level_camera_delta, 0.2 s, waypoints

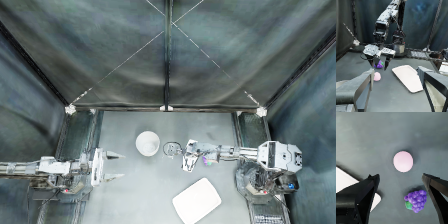R 127 1048 260, -8 100 3, 27 -1 96, 67. L -167 851 187, 100 -2 7, 6 -13 -99, 67. Camera 1135, 2 89 46, 100 -2 0

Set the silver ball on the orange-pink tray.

R508498504499502499500 L500500500500500500500
